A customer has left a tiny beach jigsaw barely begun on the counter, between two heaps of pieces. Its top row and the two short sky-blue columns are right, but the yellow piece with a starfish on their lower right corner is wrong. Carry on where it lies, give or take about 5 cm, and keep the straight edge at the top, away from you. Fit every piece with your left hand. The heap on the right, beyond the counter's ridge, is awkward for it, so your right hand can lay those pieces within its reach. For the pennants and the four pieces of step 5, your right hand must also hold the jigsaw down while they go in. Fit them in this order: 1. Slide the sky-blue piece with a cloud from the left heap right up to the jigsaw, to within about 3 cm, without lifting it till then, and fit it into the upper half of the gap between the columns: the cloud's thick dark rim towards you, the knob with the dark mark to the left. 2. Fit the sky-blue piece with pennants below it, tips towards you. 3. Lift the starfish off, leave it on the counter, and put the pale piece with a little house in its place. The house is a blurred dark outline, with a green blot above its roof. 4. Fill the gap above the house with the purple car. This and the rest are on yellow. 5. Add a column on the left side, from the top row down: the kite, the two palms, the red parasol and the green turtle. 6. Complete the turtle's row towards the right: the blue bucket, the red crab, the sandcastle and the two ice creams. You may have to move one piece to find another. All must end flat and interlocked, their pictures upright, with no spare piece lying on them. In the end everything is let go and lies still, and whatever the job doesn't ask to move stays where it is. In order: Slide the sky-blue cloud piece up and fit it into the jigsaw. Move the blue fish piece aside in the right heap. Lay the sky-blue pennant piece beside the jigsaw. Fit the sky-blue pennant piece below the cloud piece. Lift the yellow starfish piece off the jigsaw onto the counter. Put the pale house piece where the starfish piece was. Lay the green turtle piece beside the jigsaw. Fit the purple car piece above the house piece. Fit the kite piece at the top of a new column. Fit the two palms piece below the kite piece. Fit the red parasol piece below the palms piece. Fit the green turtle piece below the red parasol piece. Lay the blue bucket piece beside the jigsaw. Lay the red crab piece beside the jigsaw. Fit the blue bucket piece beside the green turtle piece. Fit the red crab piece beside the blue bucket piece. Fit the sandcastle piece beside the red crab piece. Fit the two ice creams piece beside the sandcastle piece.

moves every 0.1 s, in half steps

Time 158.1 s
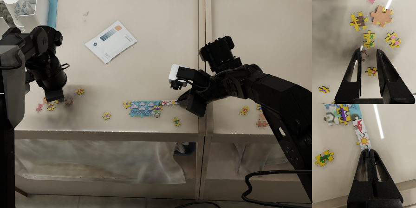C563 R499711360438576518528500596000 L420709365494600499473500596018

L496502500
hold
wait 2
L492504497
L483510493
L485510493
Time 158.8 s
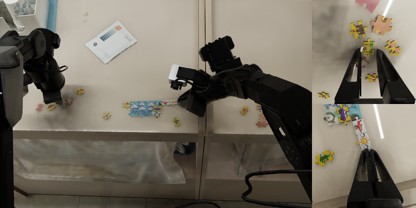C563 R499711360438576518528500596000 L418711364494600498473500596018

L494506496
L500506500
L500508500
L502506500
L502506500
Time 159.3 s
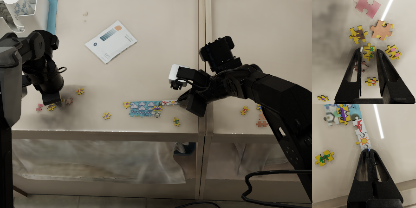C563 R499711360438576518528500596000 L417712364494600498473500596018

L500506500500500500492
L500506500500500500492
L502506500
L502506500
L502498502
L502490504500500500506
L500484502
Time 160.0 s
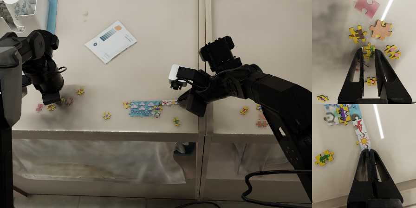C563 R499711360438576518528500596000 L417712364494600498473500596013

L500476500
L502478502
L502486502
L500488502
L500490502
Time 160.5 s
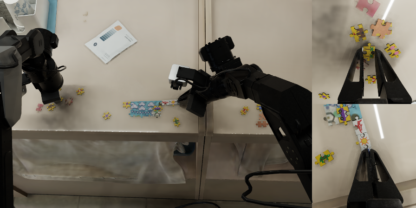C563 R499711360438576518528500596000 L417711364493600497473501596013

L500490502
L500490500
L500490500
L500494500
L500498500
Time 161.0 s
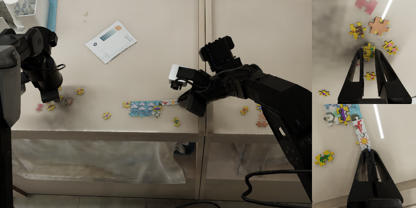C563 R499711360438576518528500596000 L417709365494600498473500596013

hold
hold
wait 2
L526494500500504500500
L550484500500508500500
L582482498500514500500
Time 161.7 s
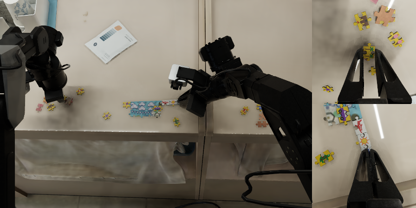C563 R499711360438576518528500596000 L423708364493600497475501597013

L598484497502516498500
L614492490502518498500
L625496483502520498500
L621496477500520498500
L610498474500518500500
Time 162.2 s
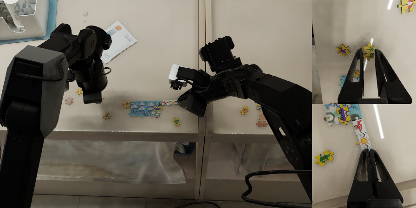C563 R499711360438576518528500596000 L449705360493600499490500599013

L588500476500514500500
L576504472500512500500
L549514480500506498500
L531522488
L516522493
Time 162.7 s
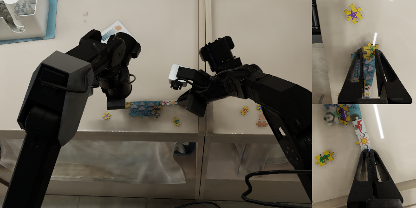C563 R499711360438576518528500596000 L461707357493600501496499600013

L514522493
L512516493
L510510495
L506504498
L506504498
L506504498
L506504498
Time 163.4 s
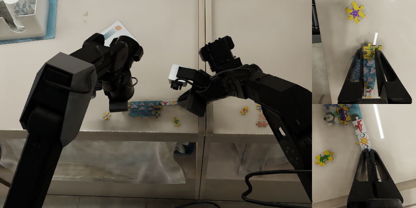C563 R499711360438576518528500596000 L462709356494600501496499600013

L506504500
L504502500
hold
hold
hold
L504502500
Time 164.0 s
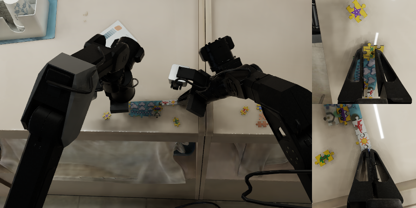C563 R499711360438576518528500596000 L463709355494600500496500600013

L506506502500502500500
L508510499
L508512497
L504506498
hold
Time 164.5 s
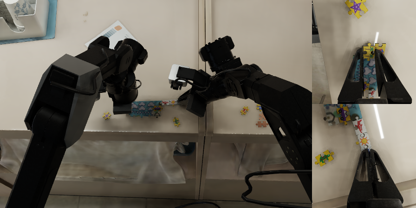C563 R499711360438576518528500596000 L464711355494600500497500600013

hold
hold
L500500502500500500514
hold
L500502500500500500496
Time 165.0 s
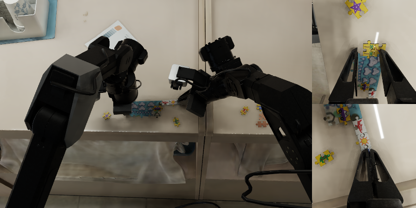C563 R499711360438576518528500596000 L464711355494600500497500600024

L500502500500500500490
L500500500500500500495
hold
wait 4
L500492502
L502484504
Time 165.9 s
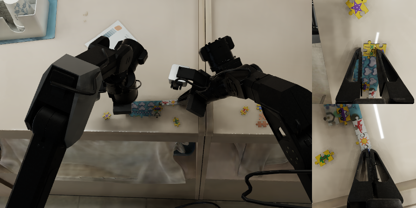C563 R499711360438576518528500596000 L464711355494600500497500600016

L496488500500500500490
L492496497500500500490
L492504497
L494508500
L496510502
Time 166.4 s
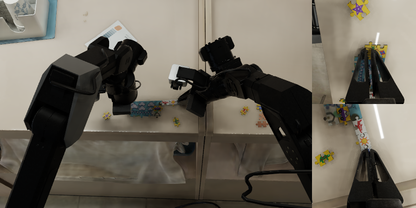C563 R499711360438576518528500596000 L464711355493600500497500600003

L496512502
L496508502
L498506502
L498498504
L498488506
L514480505500500500531
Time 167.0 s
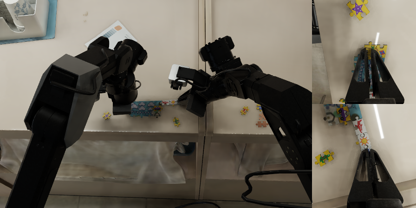C563 R499711360438576518528500596000 L464710355493600499497500600010

L530472504500500500531
L526480502500500500517
L514494501
hold
hold
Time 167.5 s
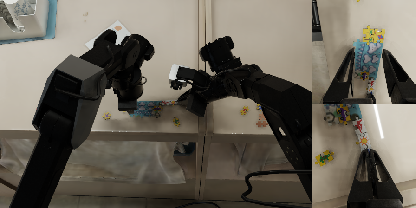C563 R499711360438576518528500596000 L468708356493600500497500600033

hold
hold
L483496511502520500490
L468492522504540498490
L448490534506554500494
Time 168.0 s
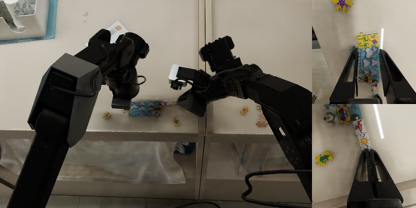C563 R499711360438576518528500596000 L466708357494600501513500599024

L437486541508562499500
L423490544510574503500
L409492543511584507500
L408494535509576511500
L414494528509566511500
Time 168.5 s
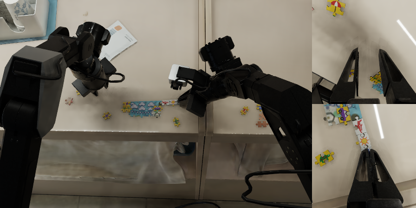C563 R499711360438576518528500596000 L447706367495599512576496565024

L429494521509558511500
L435494517507548512500
L457504509504524506500
L472514504
L484518499
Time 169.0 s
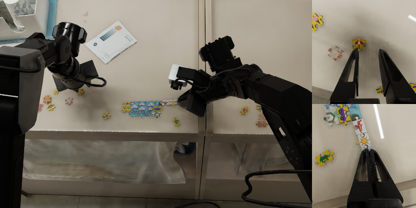C563 R499711360438576518528500596000 L435707371494598519593499536024

L488516499
L490508499
L494504498
L496502500
hold
hold
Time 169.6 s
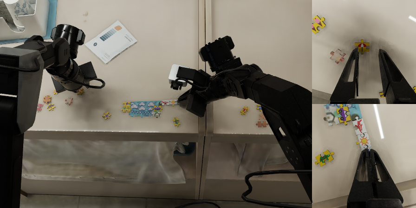C563 R499711360438576518528500596000 L434709371494598519593499536024

hold
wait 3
L494504496
L485510493500498502500
L487510493
L494506498
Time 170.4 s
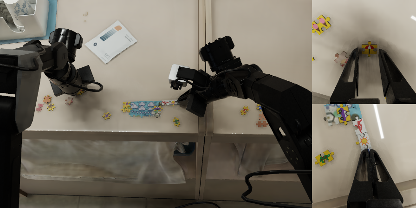C563 R499711360438576518528500596000 L432711370493598518593500537024

L500506502
L500506502
L500506500
L500508498
L500504498500498500491
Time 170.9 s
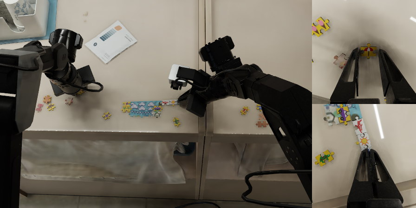C563 R499711360438576518528500596000 L432712370493598519593499537024

L500504498500498500491
L500504498498500500495
L500504498
L502496502
L502490502
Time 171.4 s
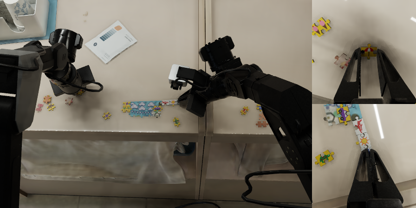C563 R499711360438576518528500596000 L431712370493598519593500537019

L500482500498500500506
L502474502
L502478504
L502484506
L502488506
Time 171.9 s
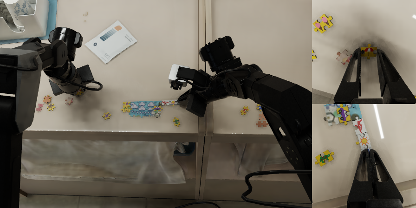C563 R499711360438576518528500596000 L431710369492598517593501537019

L502488504
L502488504
L500488504
L500492504
L500496502
hold
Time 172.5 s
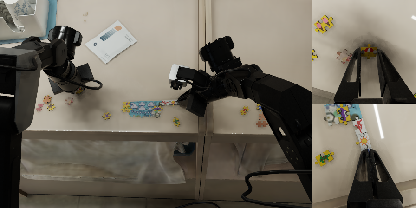C563 R499711360438576518528500596000 L432709370492598518593501537019

hold
L522490492500506500500
L543484485500512500500
L578482470502524500500
L601488457500532500500
L606498444498536500500
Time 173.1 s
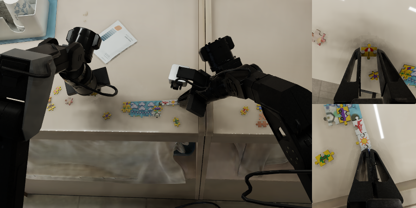C563 R499711360438576518528500596000 L443705366495598520597500525019

L604502440500536500500
L580504444500528500500
L563502451500524500500
L538512469498514500500
L523520482
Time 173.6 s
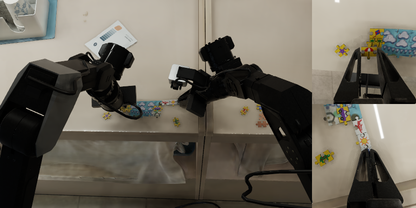C563 R499711360438576518528500596000 L461706355500598521600500504019

L513524489
L509524489
L507520489
L504512494
L502508496
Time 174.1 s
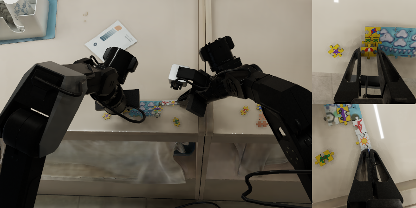C563 R499711360438576518528500596000 L463708354500598520600500503019

L502508496
L502508496
L502508496
L502506496
L502504498
hold
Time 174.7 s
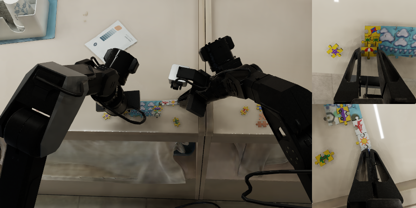C563 R499711360438576518528500596000 L463709353500598520600500503019

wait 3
L502504496
L503508492500498500500
L503510490
L504510494
L502506498
